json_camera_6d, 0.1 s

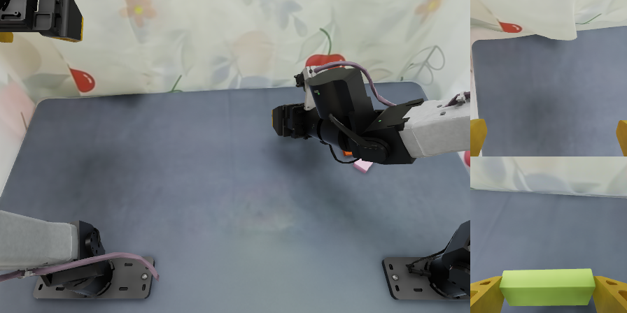R 127 -94 608, -30 -32 90, 95 -16 26, 61. L -290 -181 412, 2 9 100, 100 1 -2, 94. Camera 542, 0 -56 -83
{"right": {"position": [0.127, -0.094, 0.608], "rotation": [-0.064, -0.933, -0.354, 0.951, -0.165, 0.261], "gripper": 0.061}, "left": {"position": [-0.290, -0.181, 0.412], "rotation": [0.014, -0.996, 0.090, 1.000, 0.012, -0.023], "gripper": 0.094}}

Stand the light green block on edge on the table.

{"right": {"position": [0.111, -0.083, 0.624], "rotation": [-0.100, -0.820, -0.564, 0.956, -0.237, 0.175], "gripper": 0.050}, "left": {"position": [-0.290, -0.181, 0.412], "rotation": [0.015, -0.996, 0.089, 1.000, 0.013, -0.023], "gripper": 0.094}}
